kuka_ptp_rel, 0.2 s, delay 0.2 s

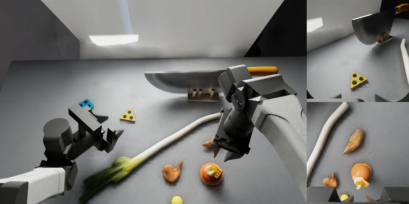R joints 16 116 104 -78 0 37, 331 -131 124, 0 0 -100, -37 -93 0, 23. L joints 2 109 40 47 38 15, 436 170 44, 75 -59 -30, -62 -78 -2, 64. Camera 142 32 736, 49 2 -87, 5 -100 0

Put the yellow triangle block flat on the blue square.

R: GRIP(22.6)
L: PTP_REL {A1 -0.08, A2 0.12, A3 0.25, A4 -0.14, A5 -0.05, A6 -0.03}
L: GRIP(65.7)
